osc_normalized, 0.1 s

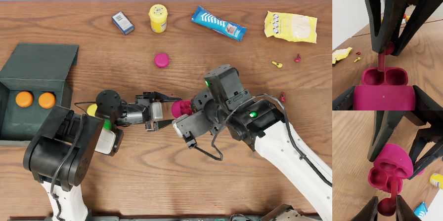R 292 -49 171, 38 38 -84, 67 51 54, 17. L 300 -7 136, 10 -99 -2, -97 -10 -21, 49. Camera 31 31 906, 33 -1 -94, -1 -100 1

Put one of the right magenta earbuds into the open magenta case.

[0.002, 0.010, -0.005, 0.006, -0.005, 0.005, 0.78, 0.000, 0.000, 0.000, 0.000, 0.000, 0.000, 0.08]
